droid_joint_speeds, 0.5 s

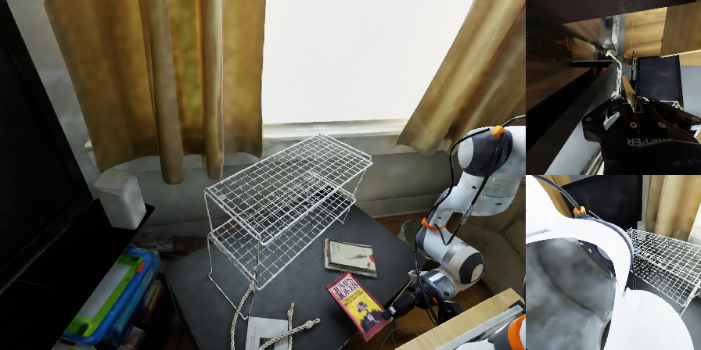R joints -36 82 -11 -104 52 99 -101, 211 -56 89, -3 97 -25, 1 25 97, 16. Camera 47 461 868, 72 -32 -62, -36 -93 7

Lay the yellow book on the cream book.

[0.01, 0.00, 0.00, 0.00, 0.01, 0.00, 0.00, 1.00]
